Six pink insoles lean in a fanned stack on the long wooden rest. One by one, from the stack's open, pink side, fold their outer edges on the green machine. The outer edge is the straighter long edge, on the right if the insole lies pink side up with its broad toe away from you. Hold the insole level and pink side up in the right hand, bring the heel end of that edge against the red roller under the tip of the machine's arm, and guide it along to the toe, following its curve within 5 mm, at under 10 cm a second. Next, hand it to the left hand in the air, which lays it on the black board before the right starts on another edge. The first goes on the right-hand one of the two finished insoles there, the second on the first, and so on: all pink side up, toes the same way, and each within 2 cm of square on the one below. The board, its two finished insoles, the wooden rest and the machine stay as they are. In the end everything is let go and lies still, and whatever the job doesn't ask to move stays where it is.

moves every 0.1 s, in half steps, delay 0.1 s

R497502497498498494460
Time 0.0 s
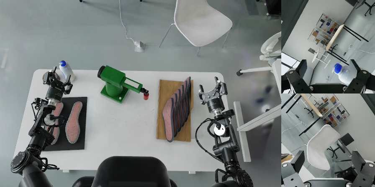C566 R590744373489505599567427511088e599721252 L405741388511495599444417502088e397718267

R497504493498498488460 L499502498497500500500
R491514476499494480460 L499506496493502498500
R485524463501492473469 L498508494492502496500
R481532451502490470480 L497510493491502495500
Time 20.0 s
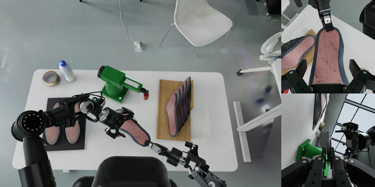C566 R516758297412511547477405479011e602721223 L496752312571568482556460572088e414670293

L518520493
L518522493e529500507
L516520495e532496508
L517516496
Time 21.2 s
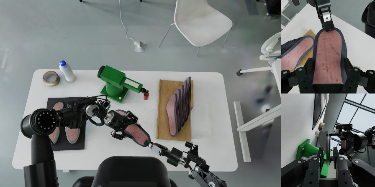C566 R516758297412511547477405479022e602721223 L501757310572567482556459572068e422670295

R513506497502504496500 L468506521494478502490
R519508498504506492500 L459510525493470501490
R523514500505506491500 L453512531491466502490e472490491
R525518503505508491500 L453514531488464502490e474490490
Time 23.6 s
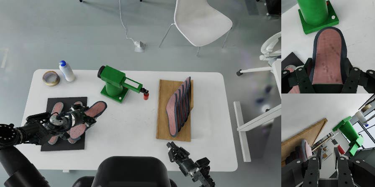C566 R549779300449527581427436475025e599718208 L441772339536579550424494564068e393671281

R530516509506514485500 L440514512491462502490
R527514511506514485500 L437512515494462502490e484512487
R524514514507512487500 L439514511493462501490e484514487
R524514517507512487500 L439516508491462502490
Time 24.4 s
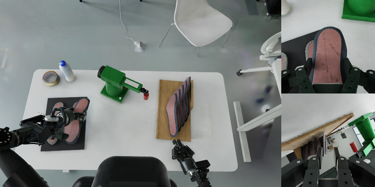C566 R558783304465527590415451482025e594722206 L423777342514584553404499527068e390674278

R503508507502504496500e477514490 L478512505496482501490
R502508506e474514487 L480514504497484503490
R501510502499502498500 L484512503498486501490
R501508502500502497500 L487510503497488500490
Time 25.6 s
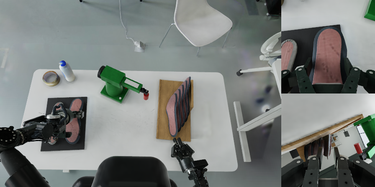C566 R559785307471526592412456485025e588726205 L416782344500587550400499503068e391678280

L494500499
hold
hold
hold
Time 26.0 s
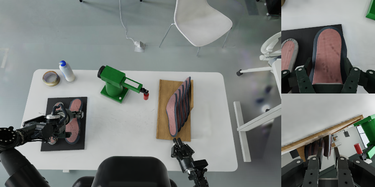C566 R559786306471526592412456485025e588726205 L415782343500587550400498503068e391678280

hold
hold
hold
R496502511 L500506500
R492506519 L502510499498500504490
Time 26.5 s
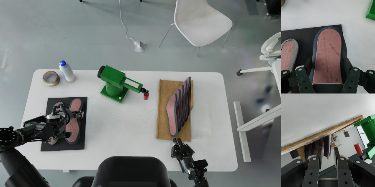C566 R559786306471527592412456485025e588726205 L415783343500587550400498502068e391679280

R490506529 L503516500
R490508532 L506520501498502504490
R490506532 L503520500
R490506526 L502518499
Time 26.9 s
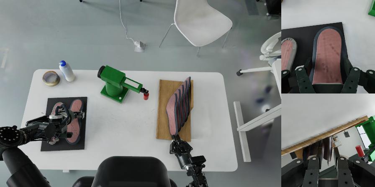C566 R557788312471527592412456485025e587729208 L416785344498587549400496503068e392680281

R493504516501500502475 L499512498500500500520
R496502508501500502475 L502506499500500500520
R498500501501500502486 L500502500500500500516
R500500500500500500490
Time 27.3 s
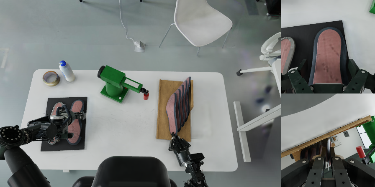C566 R556788314471526592412455484011e586731211 L416787343497587549400495503086e393682282

R496494501498500501490 L500490500
R493486501500500503490 L500478500
R477470506502502509490 L500456500501502502500e481478482
R466462512503504513490 L498442501503504500500e476470476
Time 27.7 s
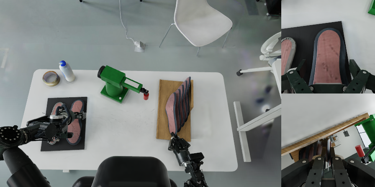C566 R555786315471525592413454485011e585731211 L416784343497587548400495504087e392680281

R450462527505508522490 L499446498506510498500
R445472540506510526490 L497456497506518498500
R455480534505508522490 L497476493503514497500
R464484542502510522490 L496480495504514499500
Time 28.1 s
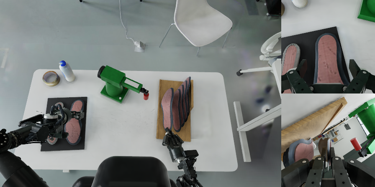C566 R546781320473519594419442488011e580734212 L416775342503586551401496512087e387675276

R463486556500512526490e470526542 L501480492504518499500
R463484550502510522490e478522543 L499482493504514499500
R465488549501508520490 L498482494504514499500
R461492557496508524490 L499482493504518499500
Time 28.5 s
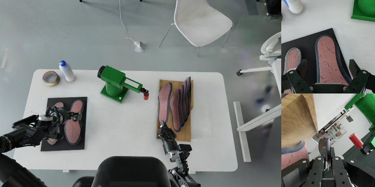C566 R539780329477515596428430494011e574739219 L416772341509584553403496523087e385672272

R462490554496508524490 L498484494504514499500
R455492549498504520490e483512555 L497482493503514497500
R446502544496498521490e488508561 L499478493504518499500
R449500536499496514490 L496482495504516499500
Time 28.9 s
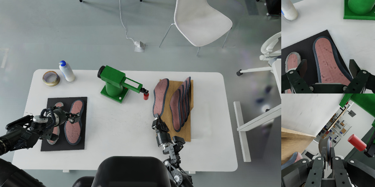C566 R530780338479516597440420500011e568742228 L416768340516583554406496535087e383670269

R448500531500494513490 L499482493504518499500
R434504530500490516490 L497478493504520499500
R454502519500494510490e496498542 L496482495504512499500
R460500517499494508490e503496542 L496482498504512499500
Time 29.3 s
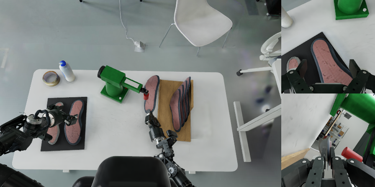C566 R519781344473514595449414498011e564743237 L416765338524581553412495547087e381668265

R454504519499490508490 L501480492506520498500
R446498523500488510490 L495476494507520499500
R445496521499488511490 L495478494504518499500
R452492523499490511490e491492546 L497482497504514499500
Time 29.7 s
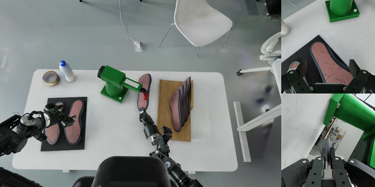C566 R510783347466514593455411496011e562742244 L416761336532579552419494559087e380667262

R455490524499490511490e496488549 L496486498504510499500
R455476531499486511490 L496494498
R459466538495486517490 L497498503
R470450542498490520490
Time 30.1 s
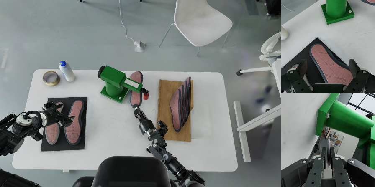C566 R501781352457513589464407496011e560741253 L416759336536578552423493563087e379666261

R487448538498492517490
R495456532499494514490e521482539
R506464526499496514490e523482535
R508470522502496512490
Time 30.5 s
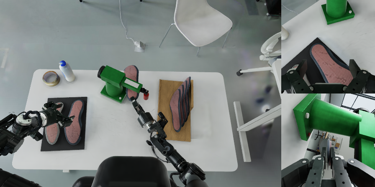C566 R497773358451510587476403498011e560738259 L416759336536578552423493563087e379666261

R509476518501498514490
R510482515500500513490
R506488511501500507490
R506490508503500513490e504490517
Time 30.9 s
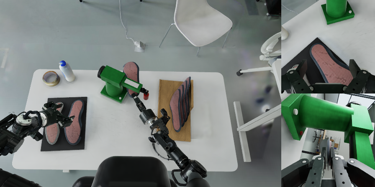C566 R498769362449505586485401497011e562737262 L416759336536578552423493563087e379666261

R508490507504500520490e498492517
R509494505504500515490
R507494505503500516490
R503490503501500514490
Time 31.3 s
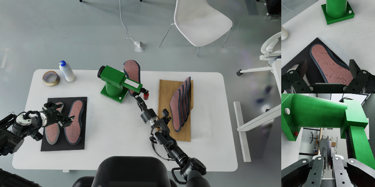C566 R499767363448497586498400495011e561736264 L416759336536578552423493563087e379666261

R504488502500500513490
R500490500501500507490
hold
hold
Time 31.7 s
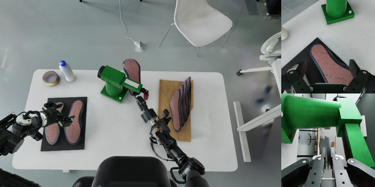C566 R499766363448493585504400495011e560736264 L416759336536578552423493563087e379666261

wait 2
R507500497
R514500492
R522502490500502500490
R524502491
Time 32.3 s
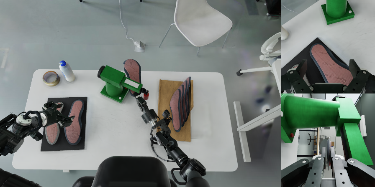C566 R500766362449493586505400495011e561736263 L416759336536578552423493563087e379666261

R520502489
R517502489
R505502481
R496502473
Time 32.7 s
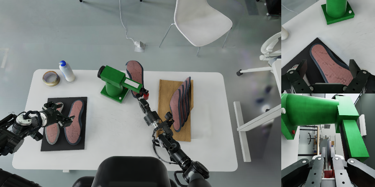C566 R503766359449493586505400495011e564737260 L416759336536578552423493563087e379666261

R494504467498500501490
R498506466
R502506465500502500490
R502504465
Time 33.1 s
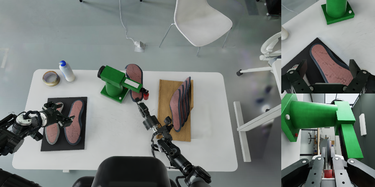C566 R502766353450493586506400495011e566739255 L416759336536578552423493563087e379666261

R505504465500504500490e519502479
R508504465e521502481
R508504465500502500490
R509504467500504500490
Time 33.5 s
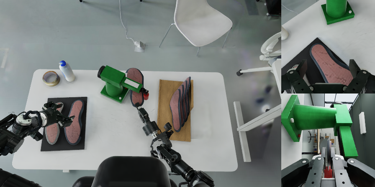C566 R502766347452493587506400495011e569740251 L416759336536578552423493563087e379666261

R508504465
R509506467
R510506468
R512506467
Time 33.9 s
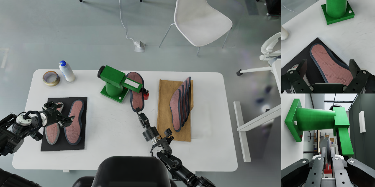C566 R503767340453492588507400495011e571740245 L416759336536578552423493563087e379666261

R511506466
R509506467
R508506465
R508506465
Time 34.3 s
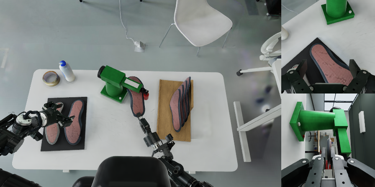C566 R504767333453492588507400495011e574740240 L416759336536578552423493563087e379666261

R508504465498500501490
R508504465
R508502465
R509502467
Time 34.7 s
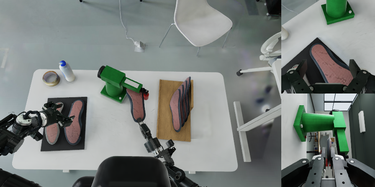C566 R505768326453492588508400495011e576740235 L416759336536578552423493563087e379666261

R509500467e508496465
R509498467500498500490e507496464
R512496467
R513494469
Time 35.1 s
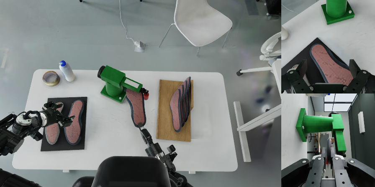C566 R506767320453492588508400495011e577740230 L416759336536578552423493563087e379666261

R516492469
R517492471
R520490471500498500490
R520490471e512488464
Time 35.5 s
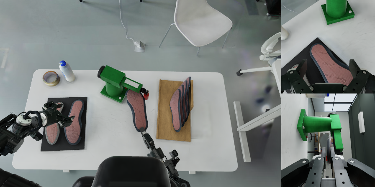C566 R509765313452492587508400496011e581737224 L416759336536578552423493563087e379666261

R521490472e509488460
R523494474
R523492474500498500490 L506498498500504500500
R524490476 L510498497503510500500
